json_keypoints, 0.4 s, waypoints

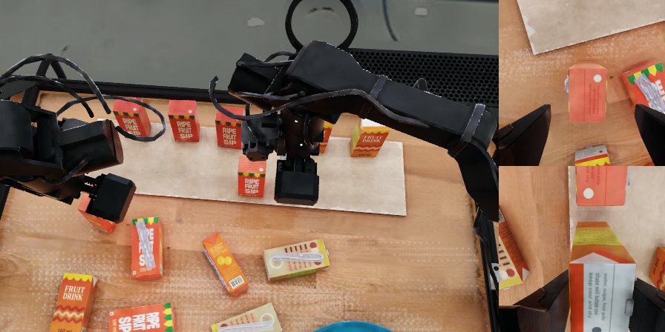R 184 -85 129, -1 -1 -100, 100 -1 -1, 29. L 102 237 137, 17 -4 -98, -25 -97 0, 56. Camera -160 -30 848, 42 2 -91, 8 -100 1
{"right": {"points": [184.6, -84.8, 248.8, 159.4, -85.2, 129.0, 208.5, -85.7, 128.7]}, "left": {"points": [81.8, 242.1, 255.5, 92.3, 200.4, 137.1, 111.7, 274.1, 137.4]}}

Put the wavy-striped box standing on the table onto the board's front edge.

{"right": {"points": [185.0, -69.2, 219.2, 167.6, -69.4, 99.3, 201.6, -69.6, 99.2]}, "left": {"points": [88.5, 242.6, 214.3, 98.8, 201.5, 96.0, 118.5, 273.5, 96.3]}}
